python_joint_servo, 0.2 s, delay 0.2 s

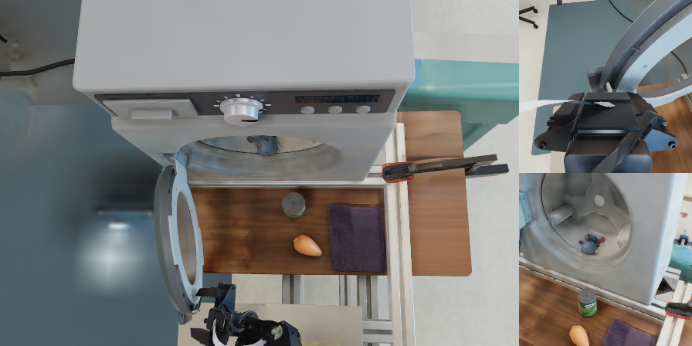R joints 14 -38 71 -113 -56 73, 105 153 206, 10 79 -61, 99 -13 -2, 47. Camera 168 -4 927, 21 11 -97, 4 -99 -10
arm.servo_j([0.241, -0.665, 1.243, -1.974, -0.972, 1.280])
arm.gripper.move(0.047)

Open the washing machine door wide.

arm.servo_j([0.776, -0.642, 1.186, -2.007, -0.530, 1.674])
arm.gripper.move(0.048)
